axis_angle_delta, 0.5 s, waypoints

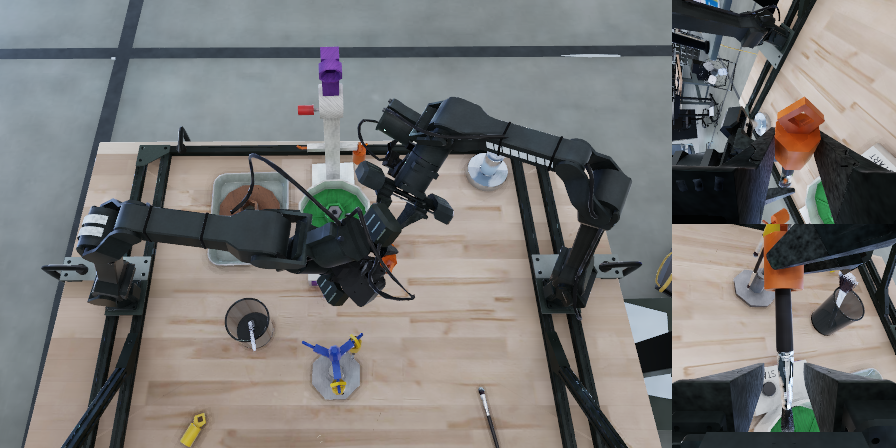R 72 -78 219, -58 48 -66, 23 88 42, 32. L -2 -76 258, 22 -75 -63, -43 50 -75, 28. Camera -294 4 1020, 42 1 -91, 0 -100 -1

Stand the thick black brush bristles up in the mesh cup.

right position: -0.1 0.0 0.0; gripper: 0.0
left position: 0.0 0.0 0.0; gripper: 0.0
